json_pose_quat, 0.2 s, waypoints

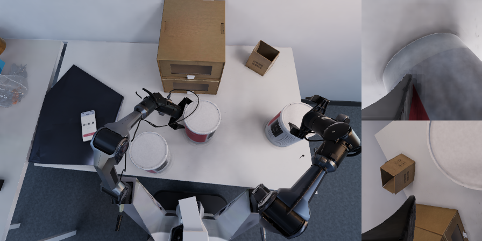R 297 -396 272, 64 -1 -77, -71 37 -60, 99. L 338 16 78, 2 -64 -77, 76 -49 43, 100. Camera -1 4 958, 34 5 -94, 5 -100 -3
{"right": {"position": [0.297, -0.396, 0.272], "rotation": [0.281, -0.526, 0.779, -0.194], "gripper": 0.099}, "left": {"position": [0.338, 0.016, 0.078], "rotation": [0.313, 0.854, 0.394, -0.135], "gripper": 0.100}}

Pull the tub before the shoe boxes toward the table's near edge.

{"right": {"position": [0.278, -0.454, 0.278], "rotation": [0.284, -0.487, 0.793, -0.231], "gripper": 0.100}, "left": {"position": [0.288, -0.027, 0.074], "rotation": [0.301, 0.870, 0.353, -0.167], "gripper": 0.099}}
